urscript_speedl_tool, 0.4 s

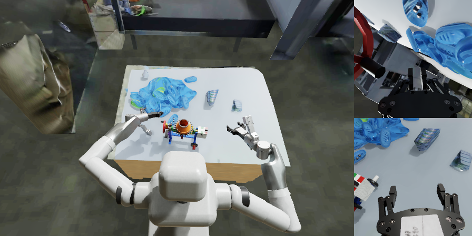R 356 1007 549, -32 47 82, 93 2 36, 69. L -105 1107 703, 68 51 53, -74 48 47, 13. Camera 1243, 1 86 51, 100 -1 0

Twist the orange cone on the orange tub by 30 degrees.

speedl(in_tool([0.000, 0.000, 0.000, 0.00, 0.00, 0.00]), a=5) # right
rq_move(0) # right
speedl(in_tool([0.001, 0.002, 0.017, 0.19, 0.07, 0.68]), a=5) # left
rq_move(210) # left
